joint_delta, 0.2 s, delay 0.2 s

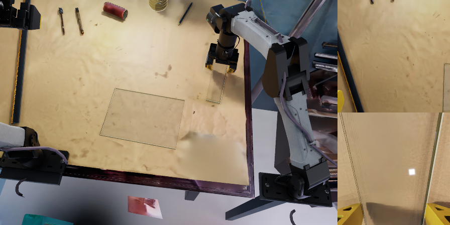R joints 30 146 129 -76 0 38, 412 -161 17, -5 -3 -100, -14 -99 3, 52. L joints 9 77 96 -83 10 8, 278 415 302, 45 -10 -89, -4 -100 9, 94. Camera -193 -21 820, 45 3 -89, 11 -99 2

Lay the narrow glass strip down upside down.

R497414424556461512494 L433497448537584409500
